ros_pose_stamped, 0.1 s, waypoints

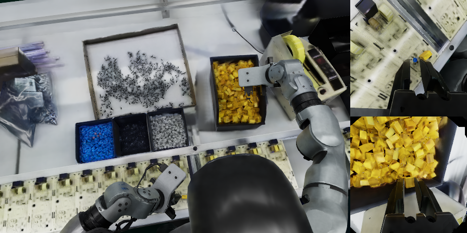R 426 -216 120, 42 12 -90, 91 -6 41, 16. L 120 71 79, 10 -48 -87, -74 -62 25, 17. Camera 64 81 798, 37 -5 -93, -13 -99 0
right_pose: {position: {x: 0.4257, y: -0.2163, z: 0.1198}, orientation: {x: 0.701, y: 0.678, z: 0.195, w: 0.104}}
right_gripper: {position: 0.0162}
left_pose: {position: {x: 0.1202, y: 0.0709, z: 0.0787}, orientation: {x: 0.889, y: -0.383, z: 0.146, w: 0.206}}
left_gripper: {position: 0.0165}

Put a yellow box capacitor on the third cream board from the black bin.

right_pose: {position: {x: 0.4251, y: -0.2157, z: 0.1204}, orientation: {x: 0.703, y: 0.675, z: 0.198, w: 0.101}}
right_gripper: {position: 0.0000}
left_pose: {position: {x: 0.1193, y: 0.0695, z: 0.0790}, orientation: {x: 0.888, y: -0.383, z: 0.145, w: 0.210}}
left_gripper: {position: 0.0161}
